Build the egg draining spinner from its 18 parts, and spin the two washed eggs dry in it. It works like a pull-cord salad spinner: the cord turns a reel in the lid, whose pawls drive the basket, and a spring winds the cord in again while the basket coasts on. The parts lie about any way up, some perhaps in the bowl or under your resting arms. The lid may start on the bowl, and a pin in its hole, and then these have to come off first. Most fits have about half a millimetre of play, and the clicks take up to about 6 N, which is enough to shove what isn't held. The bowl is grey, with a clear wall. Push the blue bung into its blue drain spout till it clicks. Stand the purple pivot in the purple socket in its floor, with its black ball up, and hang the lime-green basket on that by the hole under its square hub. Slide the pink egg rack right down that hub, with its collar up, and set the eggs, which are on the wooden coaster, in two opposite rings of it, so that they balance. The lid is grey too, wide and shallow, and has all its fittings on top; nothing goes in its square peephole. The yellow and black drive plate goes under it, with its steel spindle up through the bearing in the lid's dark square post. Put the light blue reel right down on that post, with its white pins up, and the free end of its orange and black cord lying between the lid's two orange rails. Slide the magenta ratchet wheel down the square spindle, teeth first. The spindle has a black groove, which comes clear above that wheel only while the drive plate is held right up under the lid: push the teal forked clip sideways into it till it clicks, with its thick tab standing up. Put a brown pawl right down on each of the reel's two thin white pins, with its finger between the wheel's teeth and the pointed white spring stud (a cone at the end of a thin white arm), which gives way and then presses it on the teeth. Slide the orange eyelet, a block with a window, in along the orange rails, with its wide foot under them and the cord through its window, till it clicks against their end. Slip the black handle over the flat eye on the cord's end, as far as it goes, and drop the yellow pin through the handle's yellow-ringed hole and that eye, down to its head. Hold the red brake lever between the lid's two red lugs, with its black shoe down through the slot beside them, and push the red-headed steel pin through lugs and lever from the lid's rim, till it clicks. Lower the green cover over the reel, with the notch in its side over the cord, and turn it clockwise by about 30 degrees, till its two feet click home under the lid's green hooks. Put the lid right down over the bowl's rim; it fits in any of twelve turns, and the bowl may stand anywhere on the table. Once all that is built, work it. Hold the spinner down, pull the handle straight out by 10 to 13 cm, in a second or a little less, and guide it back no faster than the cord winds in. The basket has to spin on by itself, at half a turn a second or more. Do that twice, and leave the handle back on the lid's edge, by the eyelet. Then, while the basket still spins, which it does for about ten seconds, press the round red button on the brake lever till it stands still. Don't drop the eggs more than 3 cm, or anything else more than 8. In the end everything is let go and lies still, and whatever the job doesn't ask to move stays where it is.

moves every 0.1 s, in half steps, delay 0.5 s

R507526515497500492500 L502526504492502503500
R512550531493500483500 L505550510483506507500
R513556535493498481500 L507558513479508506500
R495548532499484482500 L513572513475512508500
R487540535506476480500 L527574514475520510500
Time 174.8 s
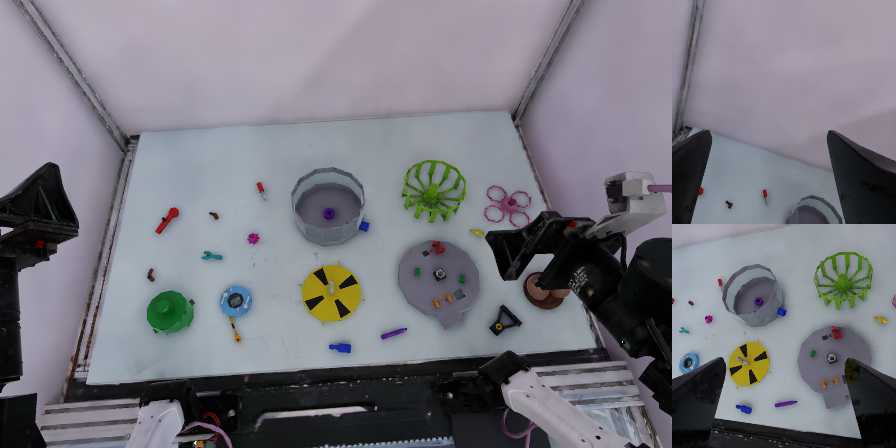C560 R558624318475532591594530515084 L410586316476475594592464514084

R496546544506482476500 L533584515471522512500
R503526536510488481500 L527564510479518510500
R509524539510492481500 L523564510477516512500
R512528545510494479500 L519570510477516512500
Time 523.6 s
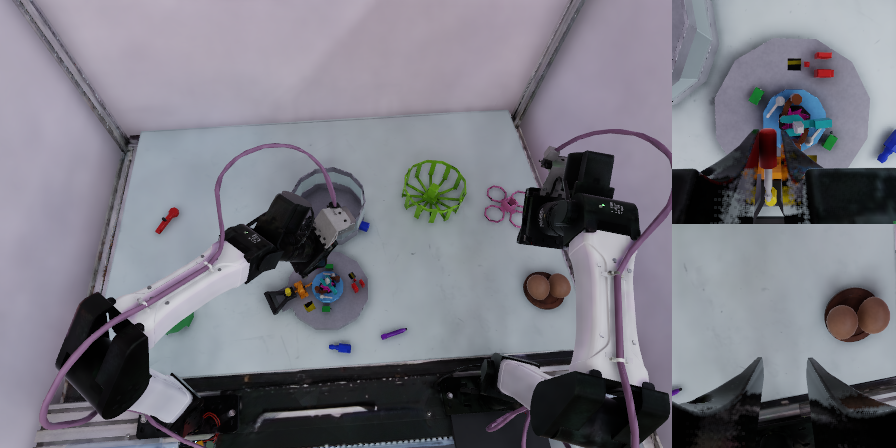C560 R588677344509586550599499483028 L490700342559575530545500411012

L614508481508526481490
L599498486508520481490
L597500492508518479490
L601502496508516479490
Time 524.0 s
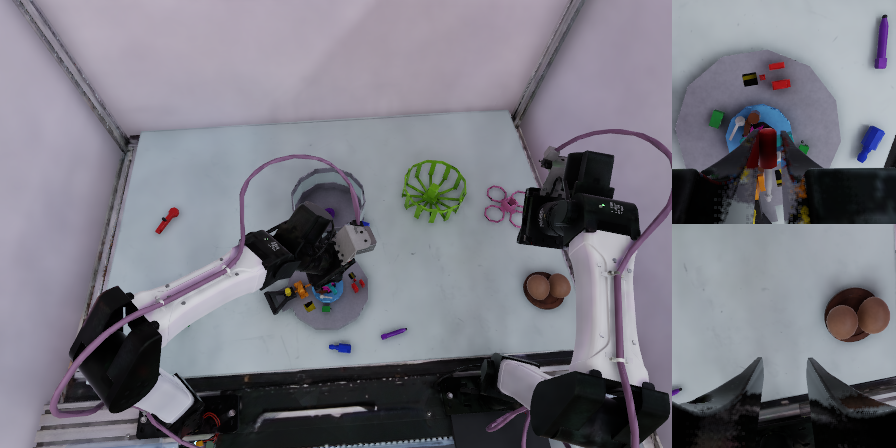C560 R588677344509586550599499483028 L499703335562577519531499405012

L613510497508516479490
L597506496506514480490
L591504493504514480490
L586496499506512480490
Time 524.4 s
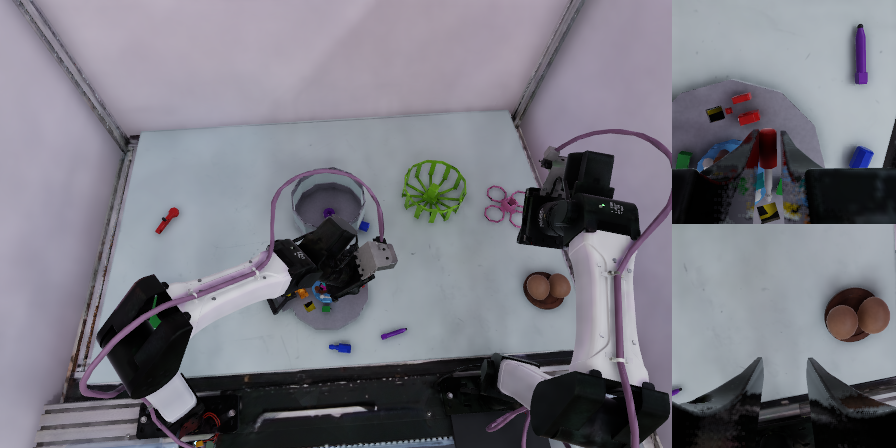C560 R588677344509586550599499483028 L508709331562577512521498402012

L590494501506512478490
L587498493504512480490
L575496490503510482490
L563486495503508482490
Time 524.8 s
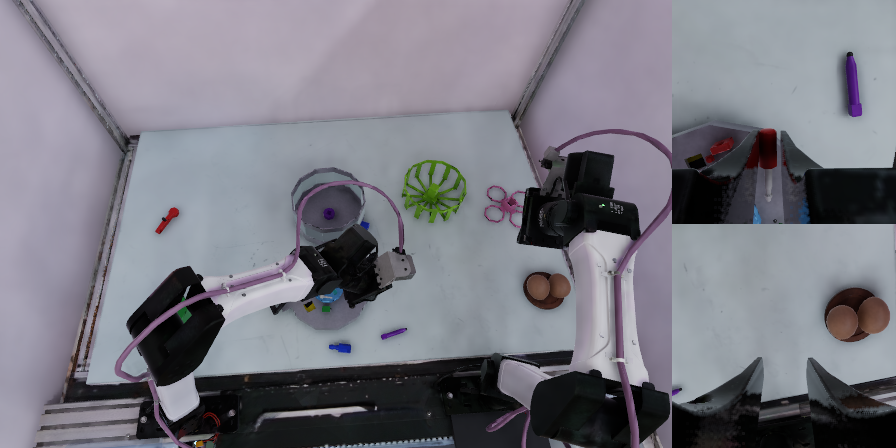C560 R588677344509586550599499483028 L517716329563577508515498401012

L560480499504508480490
L558480499504506480490
L558482499503508482490
L557486495503508482490
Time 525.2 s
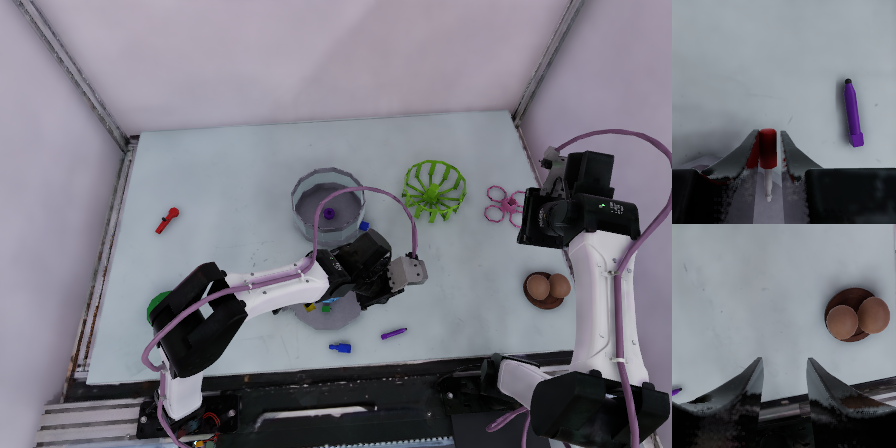C560 R588677344509586550599499483028 L524720329564576507512499401012

L557486493503508482490
L555484494503508482490
L552482496501508482490
L548478498501506484490
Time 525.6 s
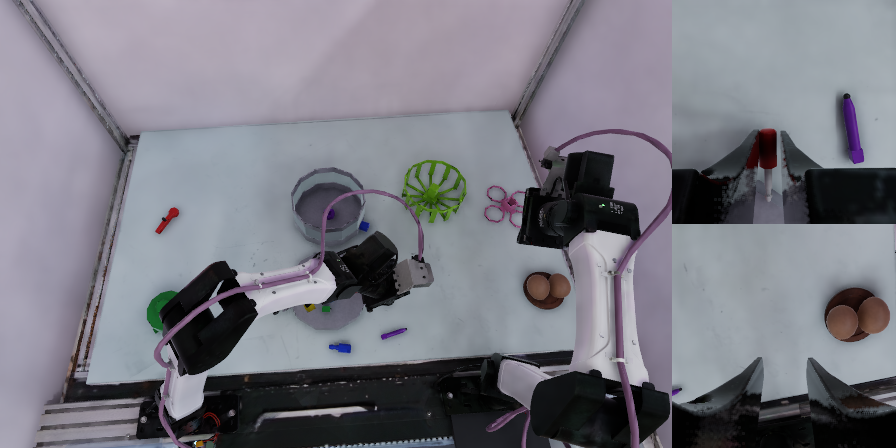C560 R588677344509586550599499483028 L527722329565576506510499401012

L544474498501506484490
L541474495501506484490
L539476493501506484490
L537478491501506484490
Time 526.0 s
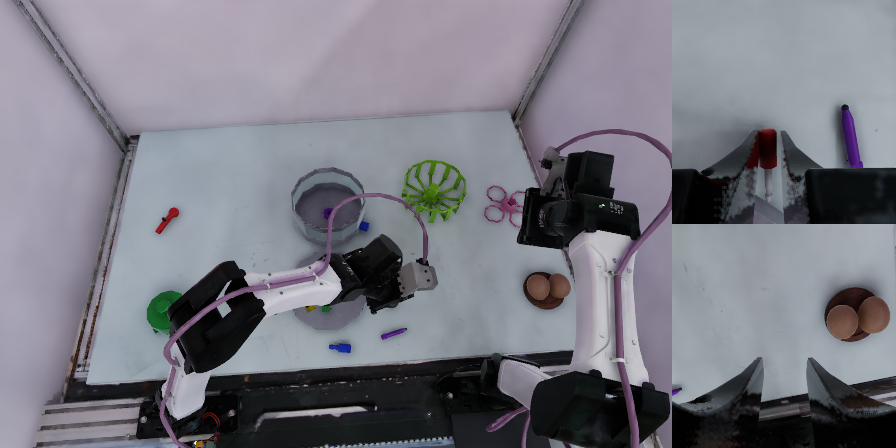C560 R588677344509586549599499483028 L530724328565576505509499400012

L535478493501506486490
L529482494501504488490
L518488497499504492490
L506496498
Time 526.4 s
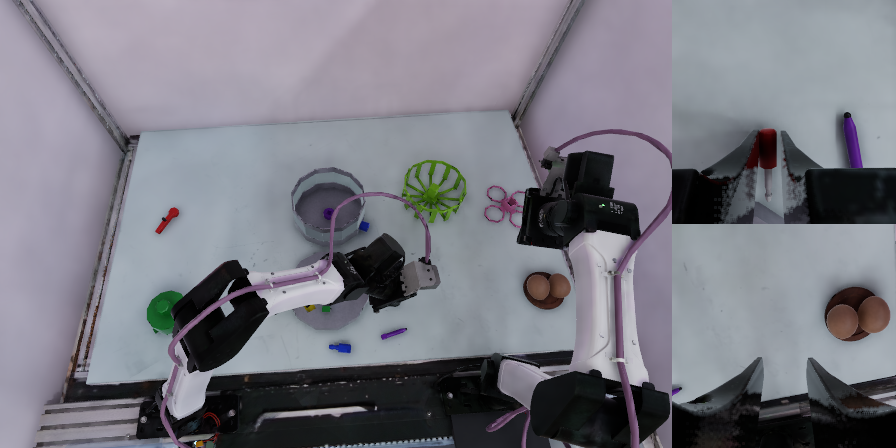C560 R588678344509587549599499483028 L531723329566575505509500400012

hold
L496502500
L496502502
L496502504
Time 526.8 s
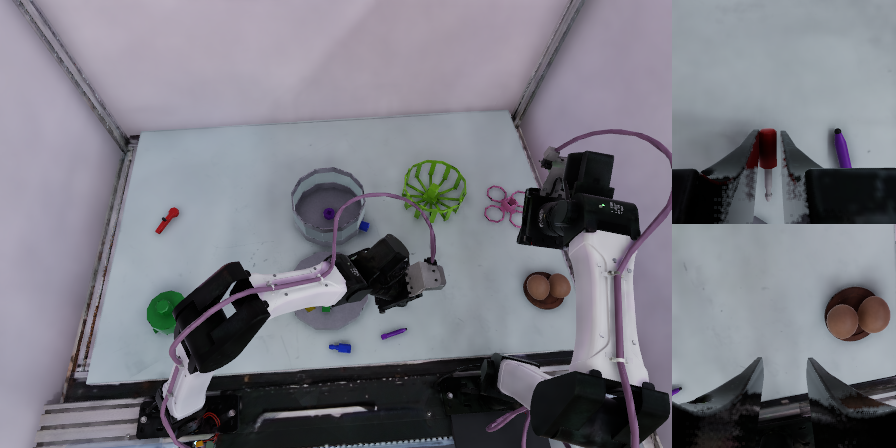C560 R588678344509587549599499483028 L535721328570571505507500400012

L496502504
L496502504
L496502504
L494502502
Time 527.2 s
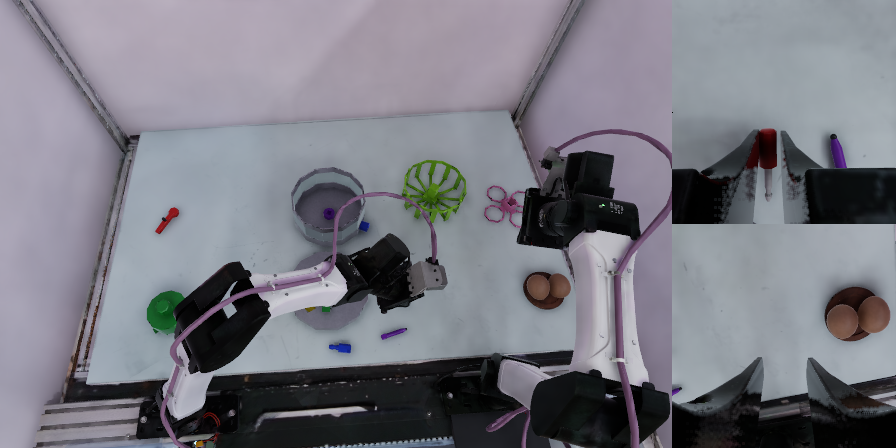C560 R588678344509587549599499483028 L536720327571570503506499400012

L496502502
L496504500
L496502500
L496502500
L496504500
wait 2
L498506502
L498512504498498500490
L496516506496498500490
L498520504494498500490
L500520504492498497490
L502516500492500497490
L506512498494500496490
L508508499
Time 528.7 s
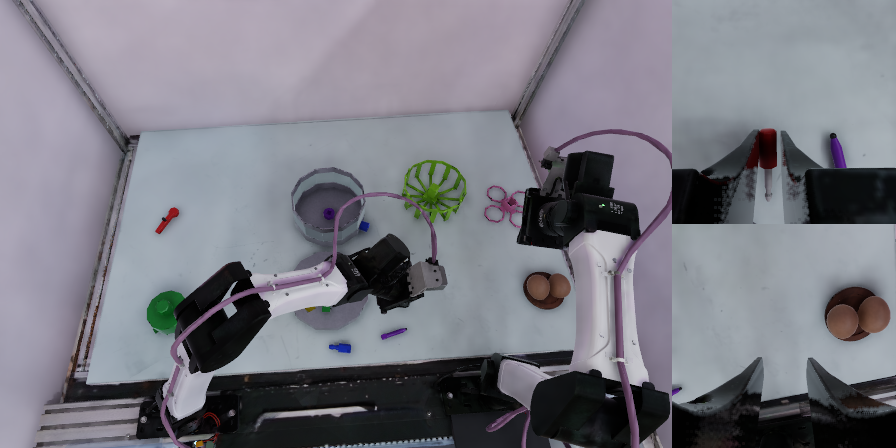C560 R588678344509587549599499483028 L536721327571571503506499400012

L508504501
L508504501
L506506500
L506508500
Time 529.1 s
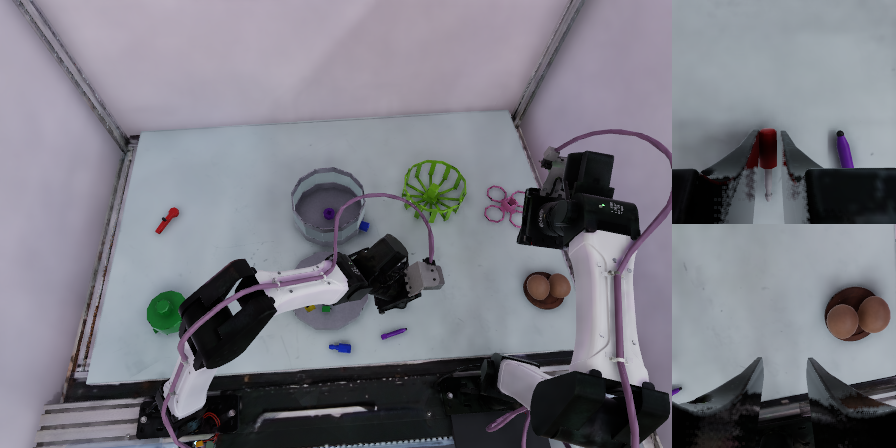C560 R588678344509587549599499483028 L535725327569572501506496400012

L504508498
L502508498
L502506498
L500506498
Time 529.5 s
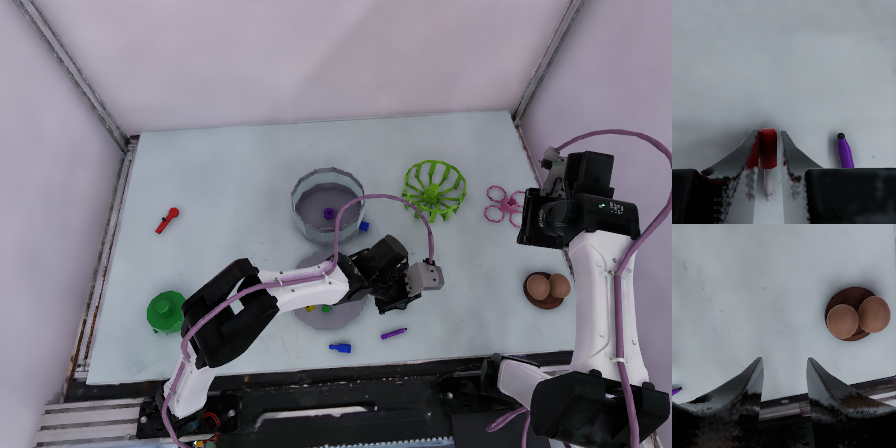C560 R588678344509587549599499483028 L535726327570572501506495400012

L500506498
L500506498
L500506498
L498506498
